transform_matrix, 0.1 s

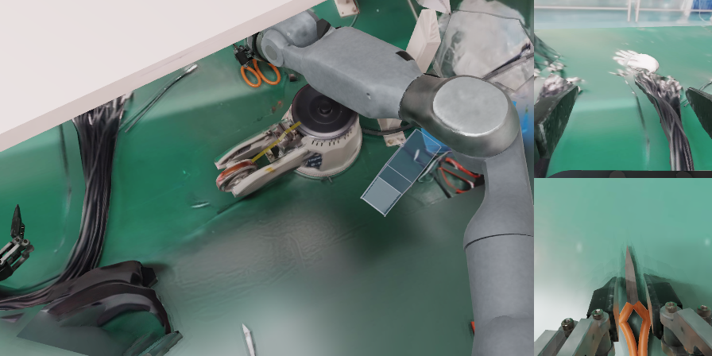R 777 -171 17, 51 14 -85, 26 -97 0, 24. L 540 335 236, 93 -26 -28, -27 -96 2, 88. Camera 116 46 1174, 31 -13 -94, -38 -92 0
right matrix: 0.822 0.256 0.509 0.777 0.217 -0.967 0.135 -0.171 0.527 -0.001 -0.850 0.017; gripper: 0.024
left matrix: 0.271 -0.266 0.925 0.540 -0.054 -0.964 -0.261 0.335 0.961 0.021 -0.276 0.236; gripper: 0.088

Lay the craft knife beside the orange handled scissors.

right matrix: 0.817 0.254 0.518 0.769 0.216 -0.967 0.133 -0.161 0.534 0.003 -0.845 0.039; gripper: 0.026
